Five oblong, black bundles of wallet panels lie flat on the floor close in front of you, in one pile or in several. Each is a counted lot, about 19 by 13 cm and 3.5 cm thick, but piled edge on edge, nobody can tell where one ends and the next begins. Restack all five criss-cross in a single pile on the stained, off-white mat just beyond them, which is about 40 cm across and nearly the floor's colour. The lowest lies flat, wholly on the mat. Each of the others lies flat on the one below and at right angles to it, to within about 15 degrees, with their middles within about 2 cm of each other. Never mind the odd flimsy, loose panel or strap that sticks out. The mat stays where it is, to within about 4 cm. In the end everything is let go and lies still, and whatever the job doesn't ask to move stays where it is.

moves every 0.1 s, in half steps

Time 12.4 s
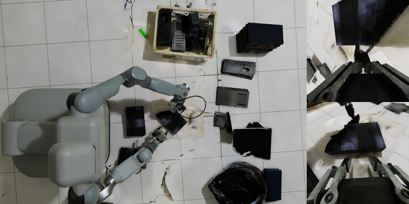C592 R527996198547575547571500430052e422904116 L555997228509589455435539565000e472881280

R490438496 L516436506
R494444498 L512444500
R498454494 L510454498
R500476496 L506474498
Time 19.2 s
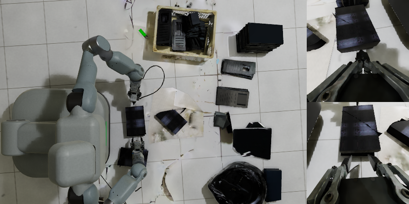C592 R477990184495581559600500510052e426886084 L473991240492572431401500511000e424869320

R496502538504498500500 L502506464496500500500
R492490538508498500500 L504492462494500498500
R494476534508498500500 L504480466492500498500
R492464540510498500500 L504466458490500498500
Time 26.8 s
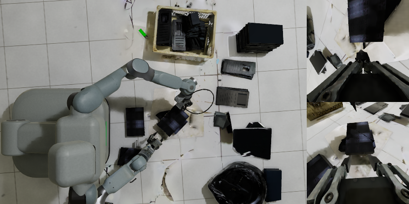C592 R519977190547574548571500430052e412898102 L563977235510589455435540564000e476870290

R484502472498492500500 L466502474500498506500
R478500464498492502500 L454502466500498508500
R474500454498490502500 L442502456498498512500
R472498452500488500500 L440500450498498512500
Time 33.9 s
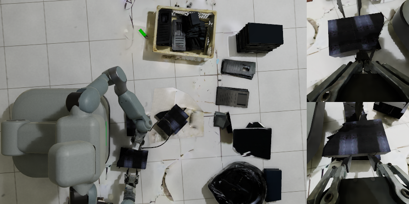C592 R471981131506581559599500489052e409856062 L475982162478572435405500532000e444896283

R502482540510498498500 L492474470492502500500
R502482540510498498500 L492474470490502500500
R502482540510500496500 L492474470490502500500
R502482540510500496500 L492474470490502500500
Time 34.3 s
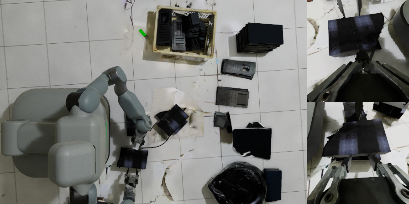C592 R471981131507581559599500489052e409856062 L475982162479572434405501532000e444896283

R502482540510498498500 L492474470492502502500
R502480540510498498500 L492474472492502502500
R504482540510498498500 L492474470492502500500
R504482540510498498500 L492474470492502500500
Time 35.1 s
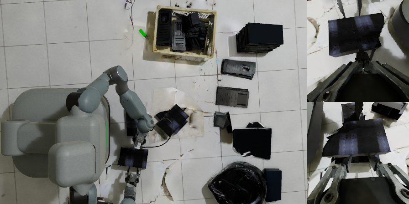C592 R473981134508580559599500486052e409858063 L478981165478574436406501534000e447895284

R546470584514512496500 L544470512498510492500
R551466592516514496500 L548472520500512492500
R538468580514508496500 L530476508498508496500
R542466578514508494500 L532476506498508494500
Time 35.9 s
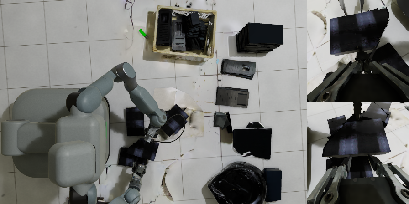C592 R488978151519577561595500469052e409869069 L499977181479581446411507545000e458887287

R555458592516512494500 L542478518500512492500
R555458592516512492500 L542480518500512492500
R557460594516512492500 L542484520502512494500
R555460592514512492500 L540486518502512494500
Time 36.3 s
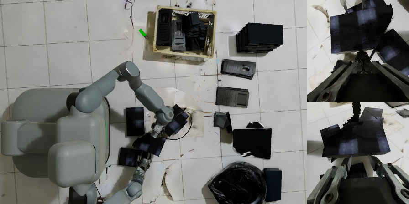C592 R497977161527575561591500460052e409876075 L511975190481585451414510550000e464883288

R557460592514512492500 L538488518500512494500
R557462592514512492500 L538490518500512494500
R559464590516512492500 L536494516500512494500
R559466588514512490500 L536494514500512492500
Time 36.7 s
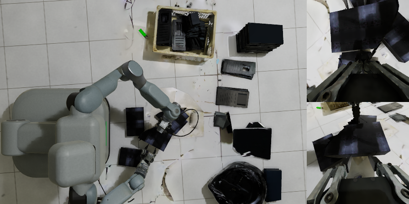C592 R506976172534572560587500451052e410884082 L522975199485589456418513556000e468879288

R559468588514512490500 L536494514500514492500
R560466586514512492500 L532494512498514494500e516496486
R562464584512512492500 L534496510498512494500e514496486
R564466582512512490500 L538496508498512494500
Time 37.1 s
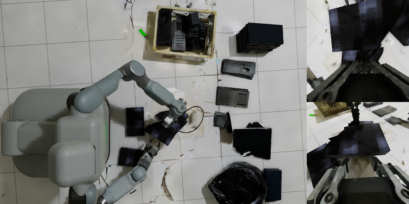C592 R514976183541570559582500443052e412892092 L534975209488591461423516561000e471877288

R564464580512512490500e512542564 L536494506498512494500
R564466580512514490500e514540566 L534498506498512494500
R566466580512514490500 L536500506498512492500
R556464568510510490500 L524500498498510496500
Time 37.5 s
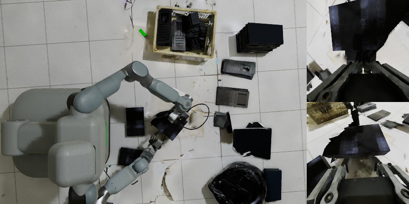C592 R522976192547568556576500435052e414898101 L544975216493593464427519565000e475874287

R554470566510508490500 L518508496498510498500
R556480566510510490500 L520516496498512496500
R550488560510508490500 L512526492496510498500
R540492548508504492500 L498532482496508500500
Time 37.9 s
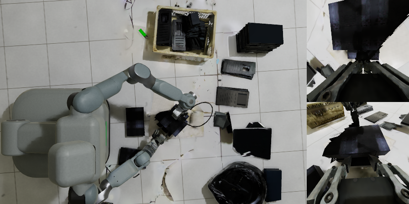C592 R529979200553566554571500430052e417903111 L552978223496594467430521568000e478873284

R530490536508502492500 L486530472496506502500
R528484532508500492500 L482524468494506502500
R524480528506500492500 L482518468494506504500
R522478526506500492500 L480514472494504504500
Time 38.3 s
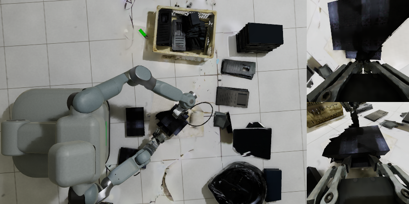C592 R530983201553566553571500429052e418904113 L553982224497594467430521568000e479874281

R514484518504500496500 L486508480498504502500
R506492510e512498494 L490506492500502500500
R496498500500500500500e504496488 L498506504
R486504490 L506506516502502502500
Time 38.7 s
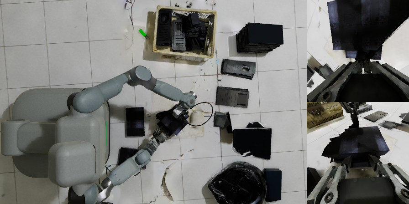C592 R530982201554565554571500429052e418903112 L554983224497595468431521569000e479873281

R480484484 L514484522
R474466480 L524460524
R482446486 L524440518
R490438494 L516436512
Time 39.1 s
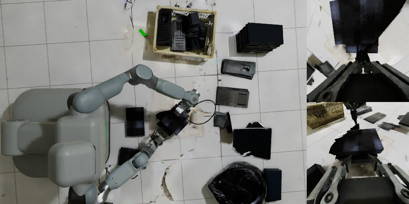C592 R526977198553565554571500430052e415901107 L556978228495595469431519570000e481871282

R494446498 L510444504
R496454498 L510454502
R496478498 L506474500
R498492500 L506488500
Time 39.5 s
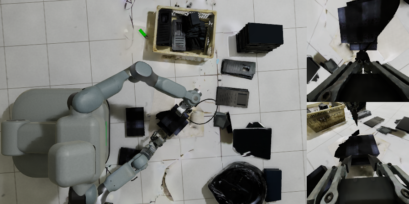C592 R526968197554565554571499430052e413900105 L557969228496595469431520570000e480868286

L502496502
R496502498 L502498502
R496502498 L502498502
L502496502
hold
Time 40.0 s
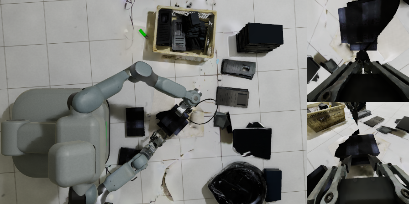C592 R525968197554565554571500430052e413900105 L557969229496595469431520570000e480868286

hold
hold
hold
R492500498498496502500 L490500502498496500500
R486502496498492502500 L480500506498492502500
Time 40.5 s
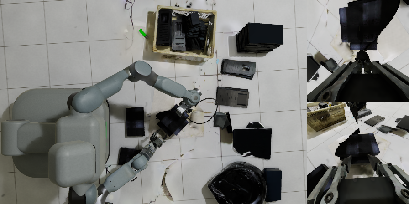C592 R524969196552566554572500430052e413899103 L557968229497595468429520568000e479868288

R474502492498486502500 L458506510496488508500
R462500490498482502500 L446506508494486510500
R456500486496480502500 L434506514494484512500
R452500488496476504500 L426504514494482512500
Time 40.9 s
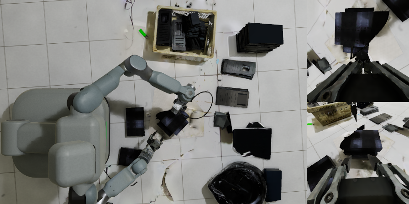C592 R517969193544568559580500440052e414895096 L546969232494593464420517558000e472870295

R460502492496480502500 L440504510494486510500
R466500490496482500500 L438504508494486510500
R456502490496478502500 L432504510492482510500
R456502486494478502500 L426506514492482510500
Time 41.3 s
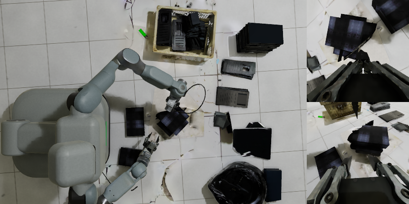C592 R509970190534571562587500451052e415891089 L534970235492591459413514547000e462870304

R460506486494478502500 L424510512490484510500
R458508490496476502500 L426510508490482510500
R462512488494478502500 L426514512492482510500
R464520488494480502500 L426520508490482508500
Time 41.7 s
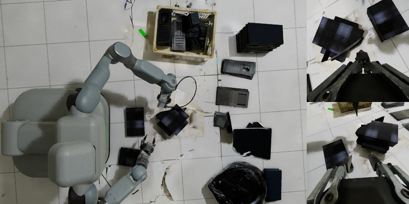C592 R501971188524573564594500465052e418887084 L520972238493587451406511534000e451869312

R464524490496478500500 L426524508490482508500
R464528486494480502500 L424528512492484510500
R466528486494480502500 L428528508492484508500
R466528490496480500500 L428528508490482508500
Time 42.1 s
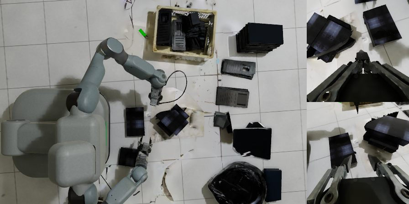C592 R495975186515575564597500477052e420885082 L509976239495584446403509522000e442868316

R468530488494480500500 L424530508490482508500
R466530490494480502500 L426530508490484506500e442496516
R470528492494480502500 L424528506490484506500e444496514
R470528490494482500500 L428526506490484506500
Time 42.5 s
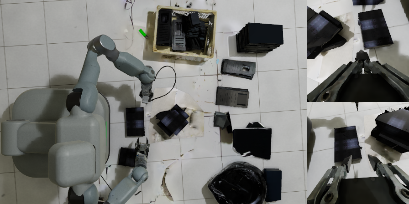C592 R488981184505578562600500492052e424885082 L493982241499579439400505507000e430866320

R472526492496484500500 L432524506490484506500
R474524494496484500500 L440522504492486506500
R480520494496486500500 L446520504494488504500
R488510500498492500500 L468512502496494502500
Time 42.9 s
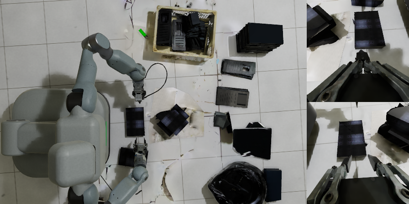C592 R484985183500579561600499502052e425885082 L483986242503576435400503498000e424865322

R488510500498494500500 L472510502496496502500
R488510500498492500500 L476508500496494502500
R488510500498492500500 L470512504496494504500
R492508502500494500500 L476510502496496502500
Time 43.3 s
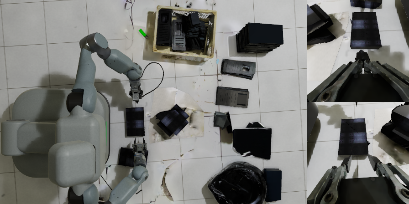C592 R482987182498580560600499505052e426885082 L479987242505574433400501494000e422864322

R490508502 L480510502
R492508500498496500500 L480508502498496502500
R492508500498494500500 L480506502
R492506502498494500500 L480508502498496502500
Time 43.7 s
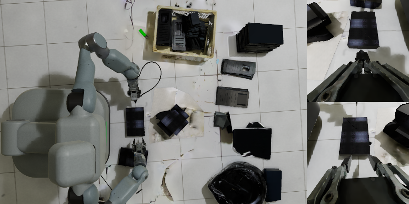C592 R481988182496581559600499508052e427885082 L476989243506573432400501491000e420864323

R494506502 L484506500
R494502502 L488504500
R496502502 L494502500
L496502500
L496502500
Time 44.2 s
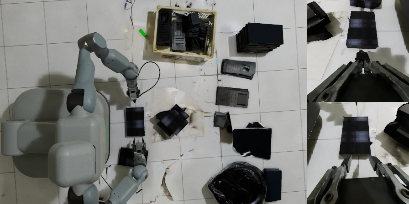C592 R480988182495581559600499509052e427885082 L475989243507573432400500491000e419864323

L496502500
hold
hold
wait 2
R494506496 L498506496
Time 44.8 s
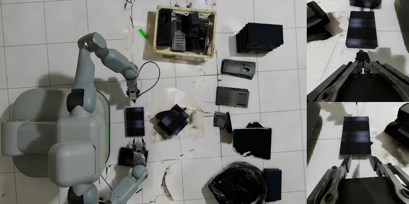C592 R480989182495581559600499509052e427885082 L474989243507573432400500490000e420864322

R490512494500504500500 L498512490500504500500
R482522490500506502500 L496522484500506500500
R476530488500508502500 L500526482500508500500
R482534490500506500500 L498532484
